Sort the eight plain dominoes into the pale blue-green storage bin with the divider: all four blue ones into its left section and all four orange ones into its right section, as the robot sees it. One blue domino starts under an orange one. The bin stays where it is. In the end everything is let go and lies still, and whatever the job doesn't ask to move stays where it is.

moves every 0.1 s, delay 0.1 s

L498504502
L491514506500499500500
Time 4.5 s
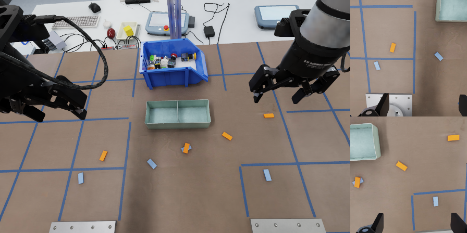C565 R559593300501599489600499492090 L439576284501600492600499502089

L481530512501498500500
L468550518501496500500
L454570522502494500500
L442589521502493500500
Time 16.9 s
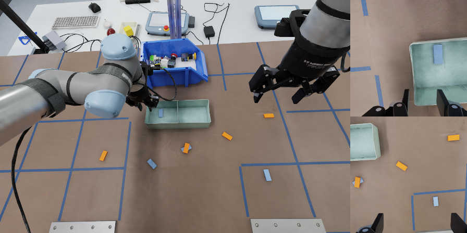C565 R559593300501599489600499492090 L463646325499600500600501490039

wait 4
L492503498
L471509490500502499500
L441519478500505499500
L411530460500508500500
L390540440500510500500
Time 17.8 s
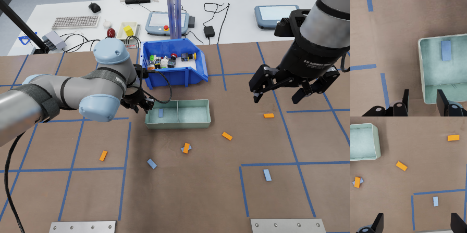C565 R559593300501599489600499492090 L454649322500600500599500488039

L410534447500508500500
L407538432500509500500
L412540421500509500500
L417541411500510500500
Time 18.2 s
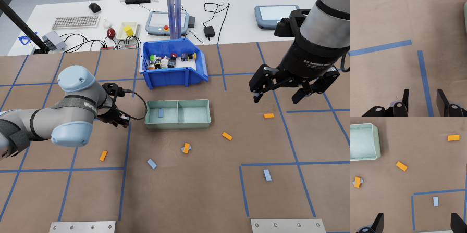C565 R559593300501599489600499492090 L432657309500600500598500481039

L439532428500508500500
L452528432500507500500
L468521448500505500500
L479515464500504500500
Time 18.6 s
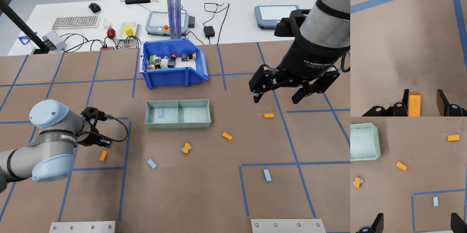C565 R559593300501599489600499492090 L414666289500600500596500473039

L488509477
L494505488
L497502494
L499501498
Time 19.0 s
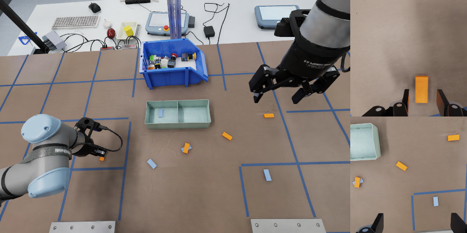C565 R559593300501599489600499492090 L412668284500600500596500471039

hold
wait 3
L500506500
L500511499500499500500
L500515499
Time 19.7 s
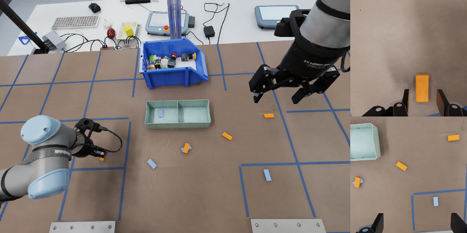C565 R559593300501599489600499492090 L411669284500600500596500471039

L500518498
L500515499
L500512499
L500508499
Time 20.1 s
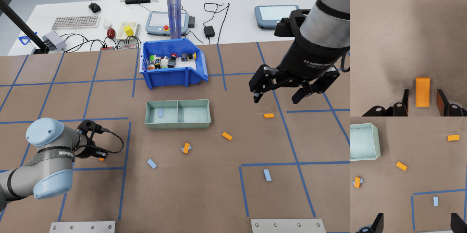C565 R559593300501599489600499492090 L411673284500600500596500472039

L500505499
L500503500500499500460
L500502500500499500460
L500501500500499500460
